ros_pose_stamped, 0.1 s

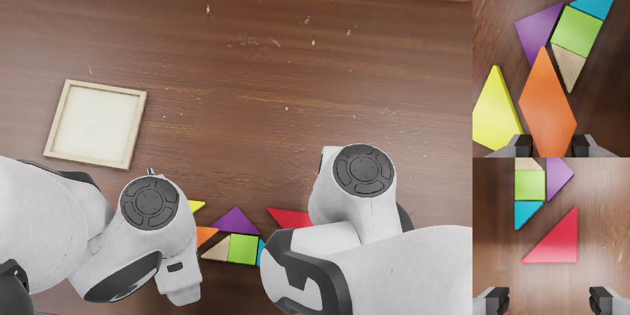R 377 -152 104, 0 -1 -100, 100 -1 0, 65. L 327 90 58, 1 -1 -100, -91 -41 -1, 30. Camera 149 -34 1020, 34 4 -94, 12 -99 0
right_pose: {position: {x: 0.3770, y: -0.1522, z: 0.1042}, orientation: {x: 0.709, y: 0.705, z: -0.003, w: 0.001}}
right_gripper: {position: 0.0653}
left_pose: {position: {x: 0.3267, y: 0.0897, z: 0.0576}, orientation: {x: -0.839, y: 0.544, z: -0.008, w: 0.002}}
left_gripper: {position: 0.0302}

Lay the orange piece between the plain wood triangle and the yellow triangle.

right_pose: {position: {x: 0.3770, y: -0.1520, z: 0.1042}, orientation: {x: 0.709, y: 0.705, z: -0.003, w: 0.001}}
right_gripper: {position: 0.0652}
left_pose: {position: {x: 0.3266, y: 0.0904, z: 0.0404}, orientation: {x: -0.829, y: 0.559, z: -0.001, w: 0.002}}
left_gripper: {position: 0.0263}
